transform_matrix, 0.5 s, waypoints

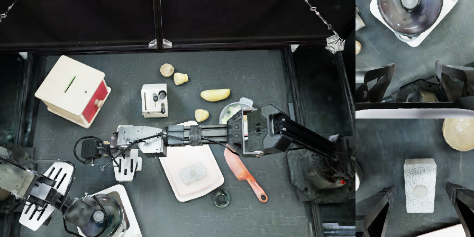R 34 100 24, 0 11 -99, 100 -3 0, 62. L -84 251 154, 1 0 -100, -88 47 0, 62. Camera -215 -23 1007, 36 -2 -93, -4 -100 1
right matrix: 0.031 1.000 -0.001 0.034 0.993 -0.031 0.113 0.100 0.113 -0.005 -0.994 0.024; gripper: 0.062
left matrix: -0.471 -0.882 0.006 -0.084 -0.882 0.471 0.004 0.251 -0.006 -0.004 -1.000 0.154; gripper: 0.062

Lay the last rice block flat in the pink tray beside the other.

right matrix: 0.028 1.000 -0.001 0.034 0.995 -0.028 0.098 0.097 0.098 -0.003 -0.995 0.018
left matrix: -0.471 -0.882 0.006 -0.084 -0.882 0.471 0.004 0.252 -0.006 -0.004 -1.000 0.154
